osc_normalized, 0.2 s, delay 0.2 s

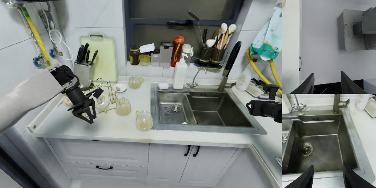R 667 -475 203, 86 -11 -50, -12 -99 0, 43. L 572 271 201, -25 -46 -85, -97 5 26, 39. Base. Camera 152 62 637, 81 0 -59, 1 -100 1

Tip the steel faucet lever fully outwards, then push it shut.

[0.000, 0.000, 0.000, 0.000, 0.000, 0.000, 0.04, 0.000, 0.000, 0.000, 0.000, 0.000, 0.000, 0.13, 0.036, -0.048, 0.004]
